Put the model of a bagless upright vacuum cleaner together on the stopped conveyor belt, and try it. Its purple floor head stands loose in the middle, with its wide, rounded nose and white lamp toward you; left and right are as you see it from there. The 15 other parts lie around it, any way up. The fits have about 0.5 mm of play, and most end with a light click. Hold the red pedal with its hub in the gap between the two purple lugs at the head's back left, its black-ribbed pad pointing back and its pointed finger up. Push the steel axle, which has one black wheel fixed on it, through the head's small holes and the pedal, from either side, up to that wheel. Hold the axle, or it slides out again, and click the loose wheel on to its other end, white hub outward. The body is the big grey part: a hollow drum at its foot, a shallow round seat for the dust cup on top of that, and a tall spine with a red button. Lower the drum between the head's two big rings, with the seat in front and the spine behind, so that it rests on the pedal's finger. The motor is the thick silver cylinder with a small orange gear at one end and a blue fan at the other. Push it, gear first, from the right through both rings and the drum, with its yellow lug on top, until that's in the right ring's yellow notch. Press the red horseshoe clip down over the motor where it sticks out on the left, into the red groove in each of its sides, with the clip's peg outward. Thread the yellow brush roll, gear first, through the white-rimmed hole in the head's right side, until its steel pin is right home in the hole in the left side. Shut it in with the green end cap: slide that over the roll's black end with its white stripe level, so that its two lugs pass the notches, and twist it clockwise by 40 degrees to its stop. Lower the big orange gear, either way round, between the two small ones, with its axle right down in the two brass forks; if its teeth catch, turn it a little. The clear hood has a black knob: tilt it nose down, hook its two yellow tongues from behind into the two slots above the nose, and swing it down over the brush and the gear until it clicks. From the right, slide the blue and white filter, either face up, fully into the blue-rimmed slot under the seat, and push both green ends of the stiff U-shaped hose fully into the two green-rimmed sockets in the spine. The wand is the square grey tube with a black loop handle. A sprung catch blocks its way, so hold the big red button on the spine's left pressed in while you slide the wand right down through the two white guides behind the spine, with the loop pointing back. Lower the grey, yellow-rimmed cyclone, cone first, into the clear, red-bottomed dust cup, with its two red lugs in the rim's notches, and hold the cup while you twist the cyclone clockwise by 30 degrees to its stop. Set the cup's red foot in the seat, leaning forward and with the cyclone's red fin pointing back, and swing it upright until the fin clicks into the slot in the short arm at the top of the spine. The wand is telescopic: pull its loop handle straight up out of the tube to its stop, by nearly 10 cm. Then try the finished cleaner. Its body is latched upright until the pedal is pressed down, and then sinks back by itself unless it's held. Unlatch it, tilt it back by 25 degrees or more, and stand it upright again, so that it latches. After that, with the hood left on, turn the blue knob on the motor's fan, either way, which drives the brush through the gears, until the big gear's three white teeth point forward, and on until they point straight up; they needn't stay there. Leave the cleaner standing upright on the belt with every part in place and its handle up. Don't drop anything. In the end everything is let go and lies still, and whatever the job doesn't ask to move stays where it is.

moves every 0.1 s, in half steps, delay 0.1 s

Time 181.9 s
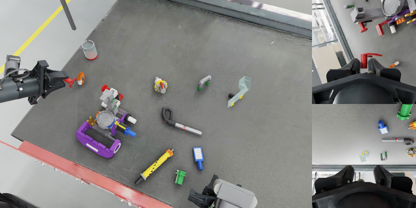C560 R547646279531556576407500538037 L434634351562552558451584478014

L542474448466514462490
L540476453468516465490
L535494463469514473490
L532512471468514478490
L528542485467510487490
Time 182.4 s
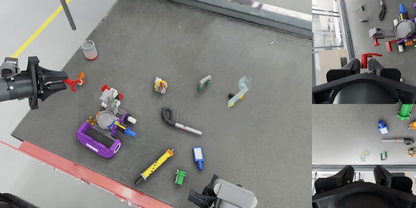C560 R547646279531556576407500538037 L438627344574545550466589469014

L526566495465510492490
L523588500460508496490
L523600500458508497490
L523604493456508497490
L522602491456508497490
